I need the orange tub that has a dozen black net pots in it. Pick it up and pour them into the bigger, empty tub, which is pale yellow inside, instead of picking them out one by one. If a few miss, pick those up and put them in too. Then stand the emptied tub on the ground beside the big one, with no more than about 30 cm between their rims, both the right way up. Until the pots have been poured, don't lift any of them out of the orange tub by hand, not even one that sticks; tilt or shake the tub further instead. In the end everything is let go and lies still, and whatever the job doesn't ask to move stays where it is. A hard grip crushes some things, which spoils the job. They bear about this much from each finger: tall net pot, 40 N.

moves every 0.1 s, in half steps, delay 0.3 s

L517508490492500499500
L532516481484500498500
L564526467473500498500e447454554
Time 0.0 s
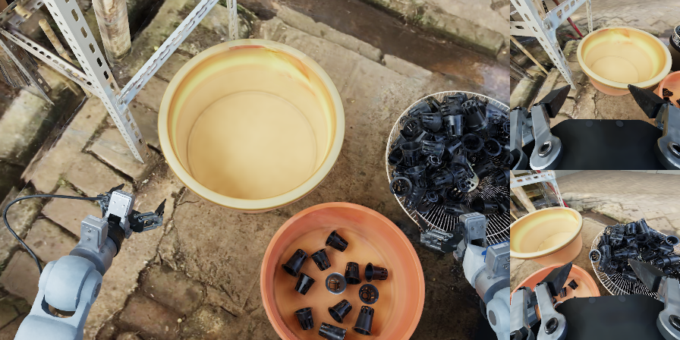C571 R602765317483559578598500522102e627719168 L440765329526560576594502466102e395718186

L581534458467500499500e412408593
L595548442460504500500
L598554440457504498500
L599552443462504499500e473482633
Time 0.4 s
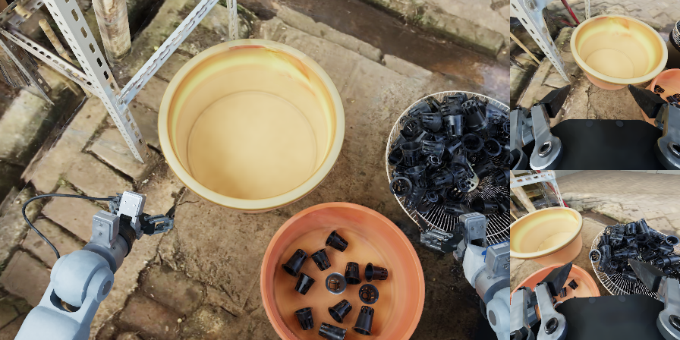C571 R602765317483559578598500522102e627719168 L450770323526572564595494469102e390713196

L597554444462502499500e496510628
L599558443462502499500
L598560452463502497500
L600566451465502497500e553578587
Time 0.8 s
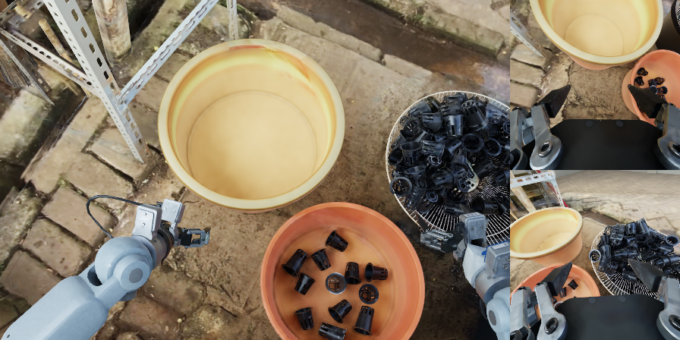C571 R602765317483559578598500522102e627719168 L467780312528586543595484472102e382707217

L593570454465500499500
L589574455467500497500
L581576460469498498500e561556558
L560574467476498499500e546532554
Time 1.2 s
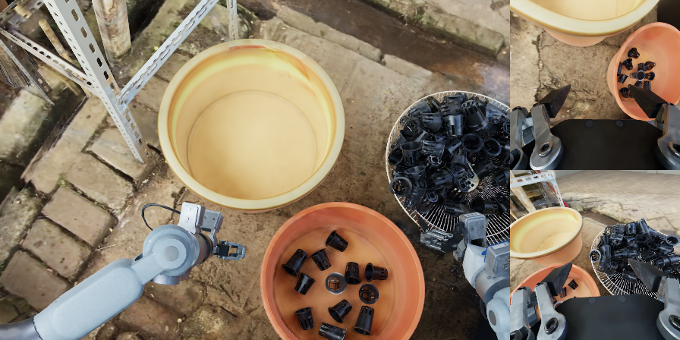C571 R602765317483559578598500522102e627719168 L489795299529594515594474478102e391721237

L546568479482500501500
L527554488488500502500
L519542491492500501500e512500531
L506522499e500486526
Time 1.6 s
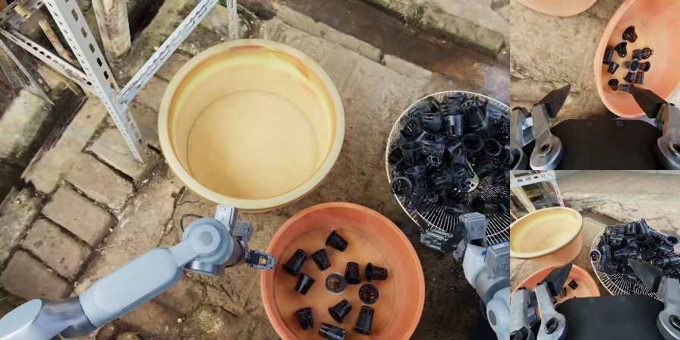C571 R602765317483559578598500522102e627719168 L503809292531595498594469484102e401731247

L494510503
L494502503
L496502501
L496502501
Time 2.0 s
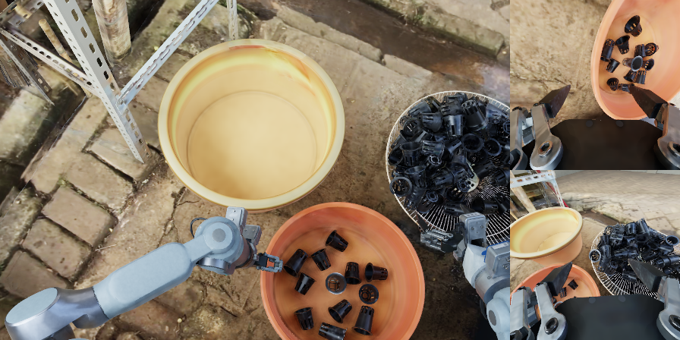C571 R602765317483559578598500522102e627719168 L506813291531595495594469485102e404733250

L496502501
L496502501
hold
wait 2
L502524502
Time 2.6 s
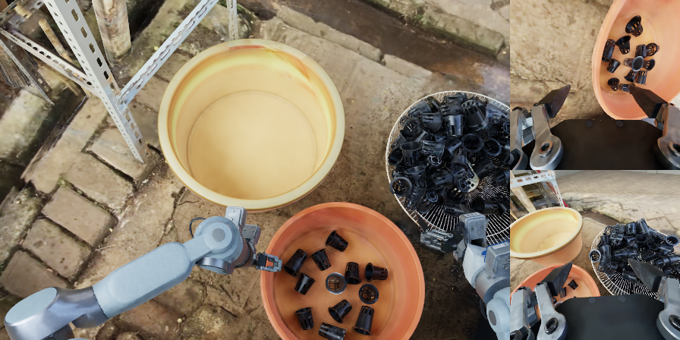C571 R602765317483559578598500522102e627719168 L505814291531595495594469485102e404733251

L507546503
L514566496e515506518
L517574494e518504526
L516576498500500502460
L520574497498500500460
L519562493498500500460e523508523
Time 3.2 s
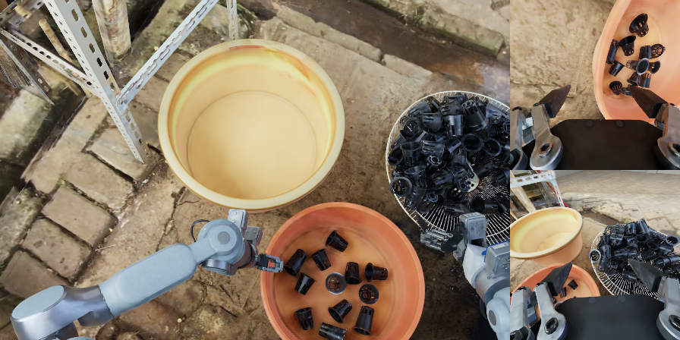C571 R602765317483559578598500522102e627719168 L507823292531595496594468485102e406734252

L511550492498500502465e516498528
L506524499500502502460
L504506499500502500460
L502500500500500500464
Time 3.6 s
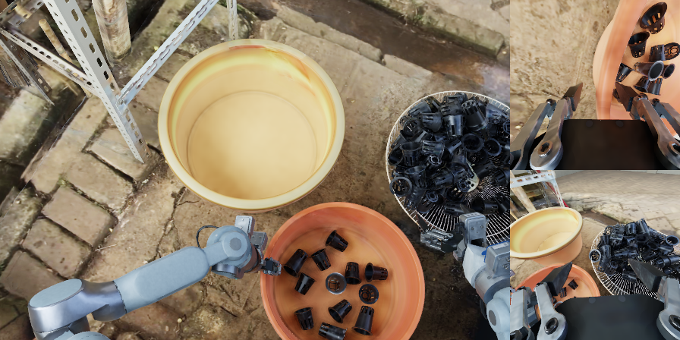C571 R602765317483559578598500522102e627719168 L510837291531595495594469485050e411736255

L500500500500500500478
L500500500500500500484
L500500500500500500484
L500500498500500500484
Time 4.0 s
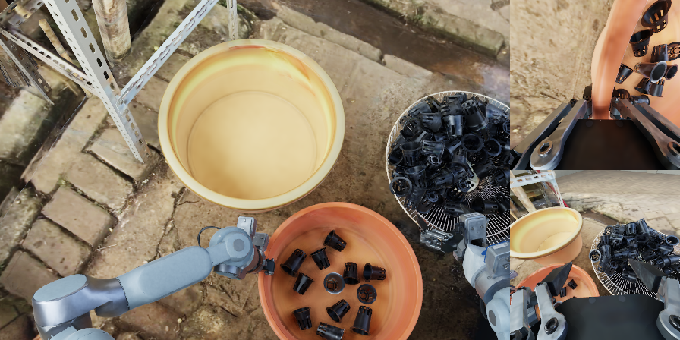C571 R602765317483559578598500522102e627719168 L511838291531595495594469485017e412736257

L496480503501508504490
L493460505501514508490
L500420512504522512490
L506396511506526513490e500450569
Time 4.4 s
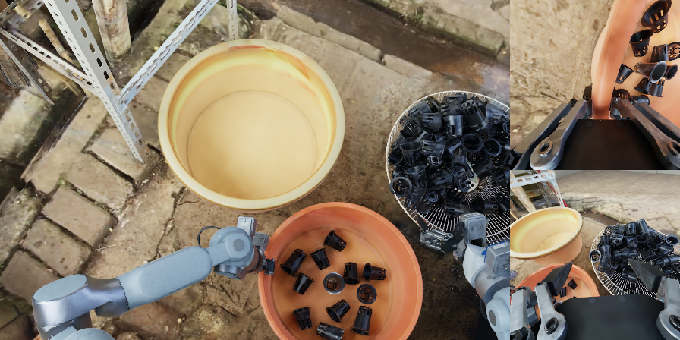C571 R602765317483559578598500522102e627719168 L511838291530595495594470485017e412735258

L517378518508528511490e506438582
L515374520508528511490
L523370523507526509490
L531370522509526507490
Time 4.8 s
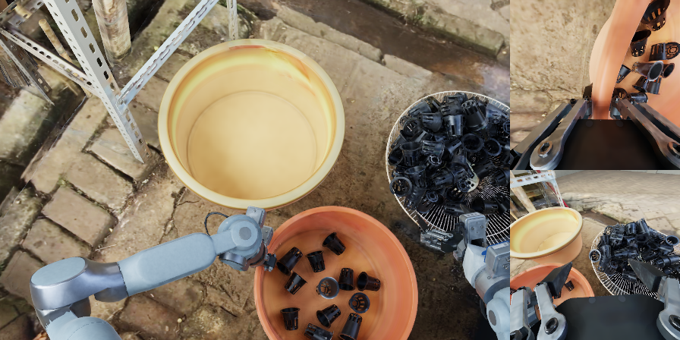C571 R602765317483559578598500522102e627719168 L507821293517598493593482469017e412728268

L530374526509526507485e530418583
L525376531509524509485e532400586
L512378545512526510485
L509382549511530508490
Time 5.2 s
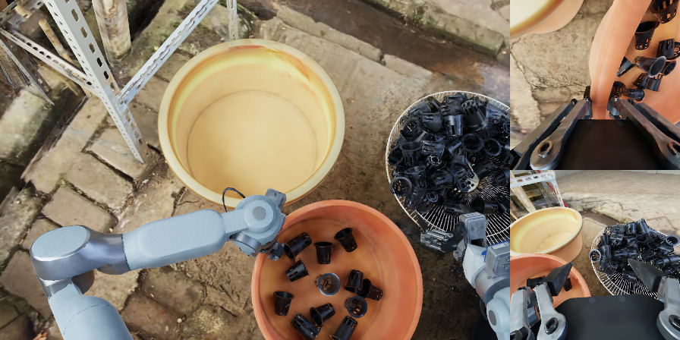C571 R602765317483559578598500522102e627719168 L509800297508599494589490456016e415717280

L500396557511534507490
L486404571514536510490e614076536
L456424577514534516490e658094475
L437430586515530518490e658172435
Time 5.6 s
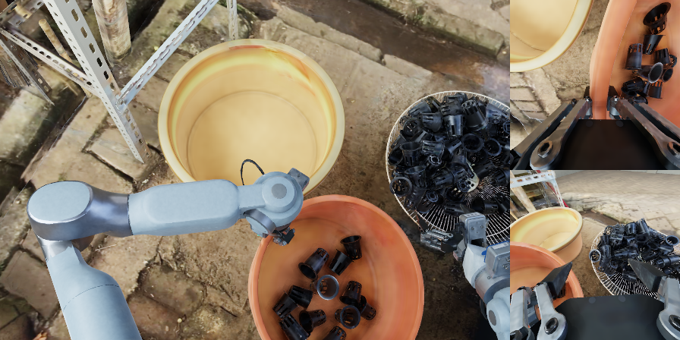C571 R602765317483559578598500522102e627719168 L512778304502600498580497439016e423691294

L435444580514522514490e615284429
L448458562512514510490e567382446
L477482525505504505490
hold
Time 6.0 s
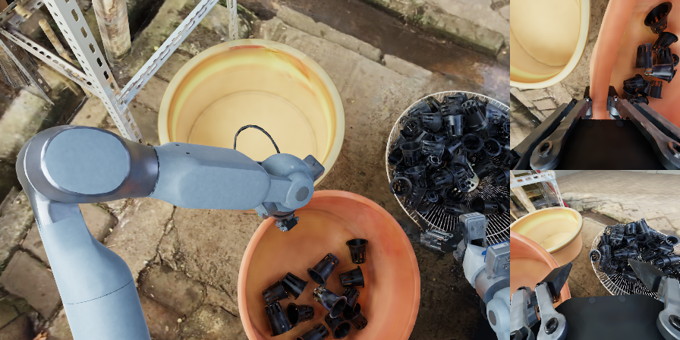C571 R602765317483559578598500522102e627719168 L509765315497600505563505422015e443635296

L506500497
L504498499
L504498497
L504500497
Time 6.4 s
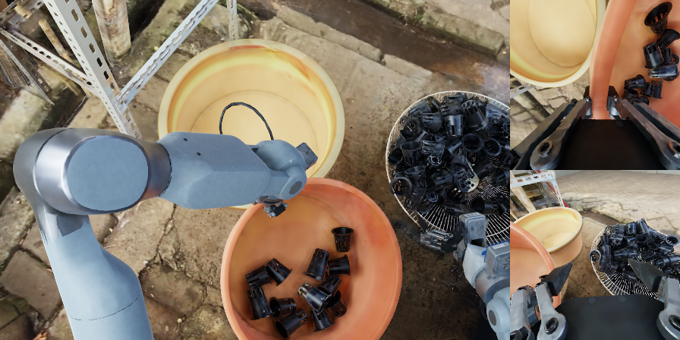C571 R602765317483559578598500522102e627719168 L505763318495600507561509422016e450624291

L504500497
L504498497
L496490513502512502490
L486482528505522503490
L469470555507534505490
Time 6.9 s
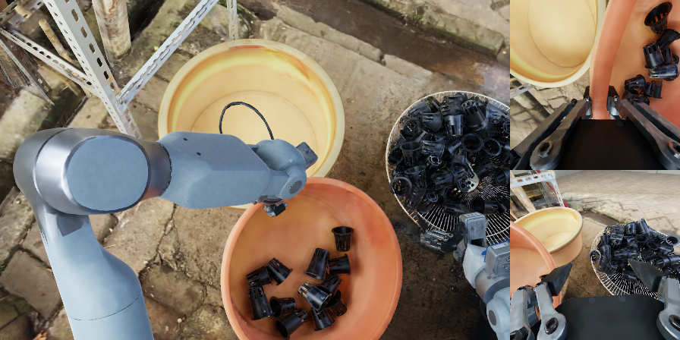C571 R602765317483559578598500522102e627719168 L505763318495600507562509422016e450623290

L462464574509542505490
L458458587511546505490e490474475
L462456586510548503490e488476475
L473444593510546503490
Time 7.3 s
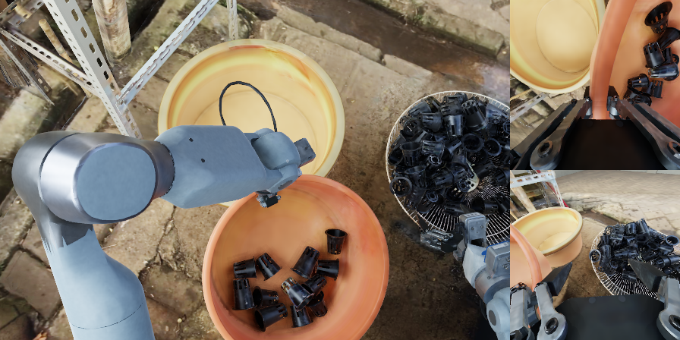C571 R602765317483559578598500522102e627719168 L500758328494599513540514409016e452618286

L480434598508544501490
L499418605508542499490
L506406610508536499490
L520398612508532499490e491508507
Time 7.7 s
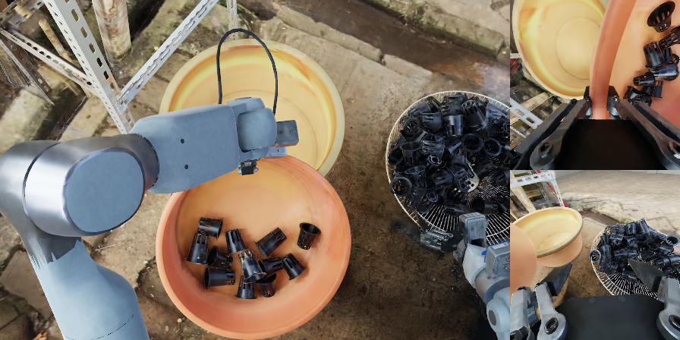C571 R602765317483559578598500522102e627719168 L495749345499598519504519402016e450614283

L528394611510528499490e486520516
L542394609511524494490
L547394606513522494490
L550396608519520493490e503526524
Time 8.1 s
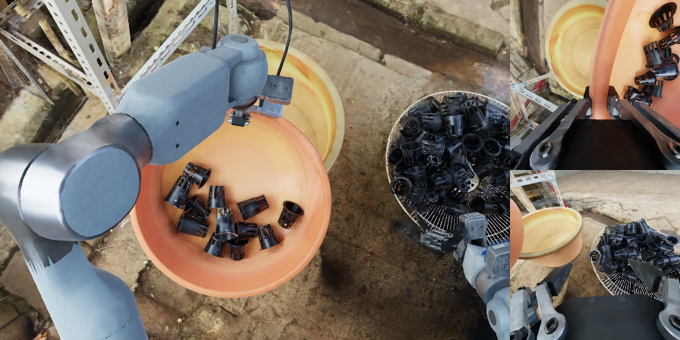C571 R602765317483559578598500522102e627719168 L496733363503597522482522404016e450613282

L552398608525518490490e494532527
L554410597534516483490
L551420592542514482490
L538442567546512479490
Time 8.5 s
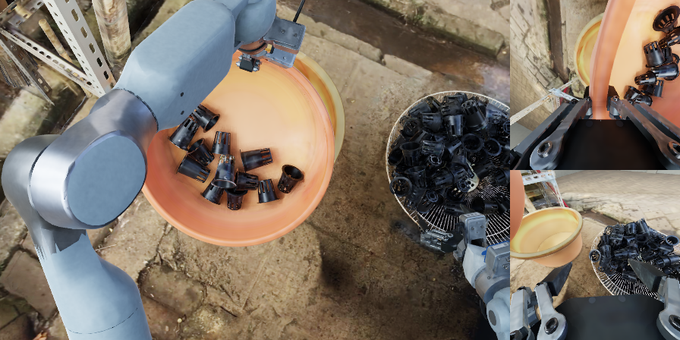C571 R602765317483559578598500522102e627719168 L505711386512594533467535412016e450617286

L533458548549512477490e416520492
L521480519549508475490e395532489
L520494501548508471490
L515506476549508473490
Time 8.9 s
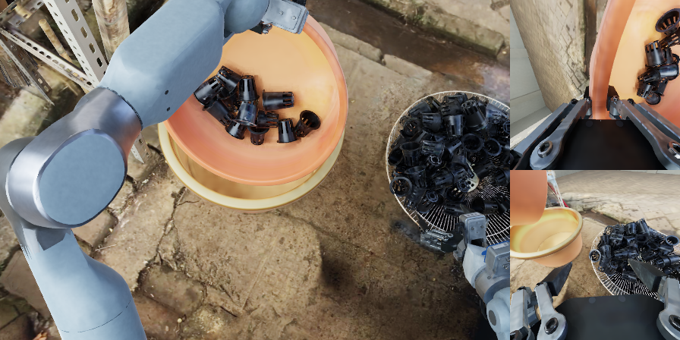C571 R602765317483559578598500522102e627719168 L512699402526578557466563430016e443620286

L503510465549506475490
L493516449547504475490
L485518437547504473490e419590497
L475520421547504473490e421602495
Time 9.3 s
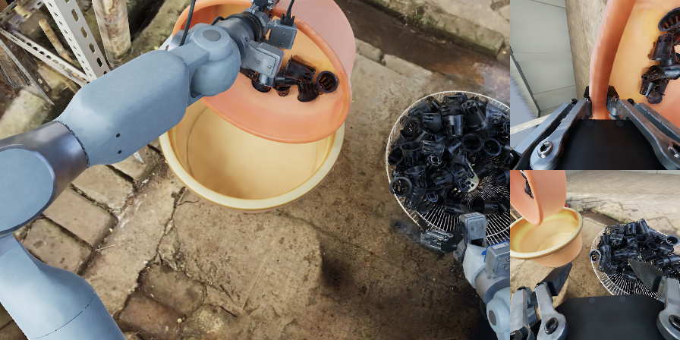C571 R602765317483559578598500522102e627719168 L512696404540545580479589460015e424628284

L469520409547504473490
L465522398545504473490
L457532395541502476490
L453536400537500479490
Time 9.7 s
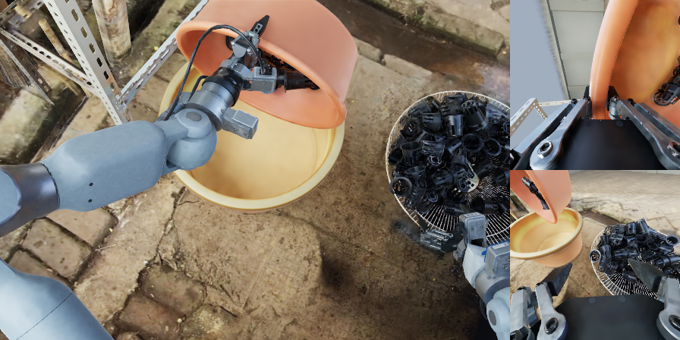C571 R602765317483559578598500522102e627719168 L505698390547501588499600500015e407648282

L456536403536500481490e472604490
L465532422526500484490e476592485
L467524442520500487490
L478502459519500489490
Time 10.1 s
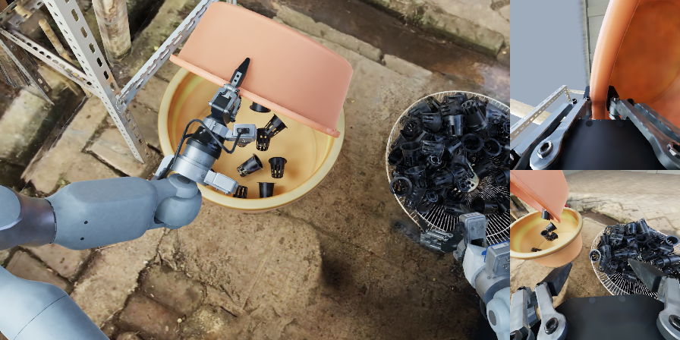C571 R602765317483559578598500522102e627719168 L496705369545469583514595528016e400666281

L486502470513500492490e487548482
L494496485507500495490e487534482
L495488497506500497490
L502484500
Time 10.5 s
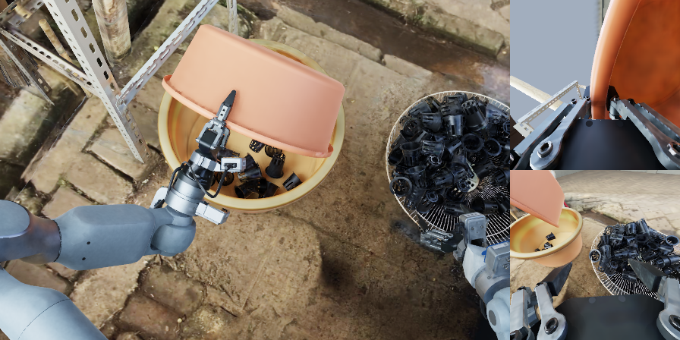C571 R602765317483559578598500522102e627719168 L491710361543459580520591536016e398678279

L502484500
L504484497
L504484497
L504484497
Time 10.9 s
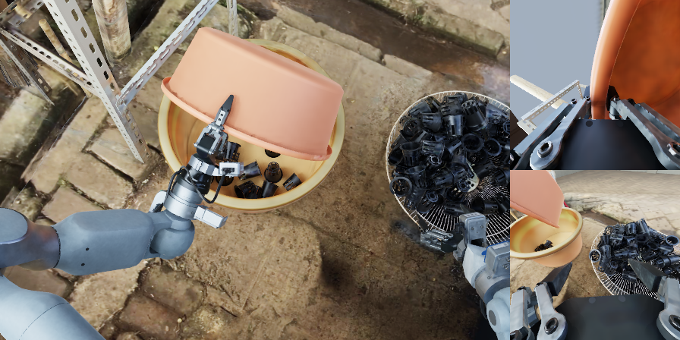C571 R602765317483559578598500522102e627719168 L490711360543457580520590538016e396681277

L504484497
L504484497
L501472494494500503490
L497466490483500508490
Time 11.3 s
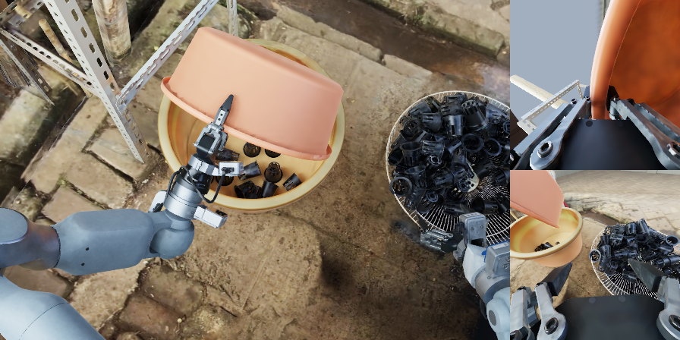C571 R602765317483559578598500522102e627719168 L490711360543457580520590538016e396681277

L493450491470498514490
L497440494460498520490e436426394
L497430496456496520490e443438387
L498430500454494521490
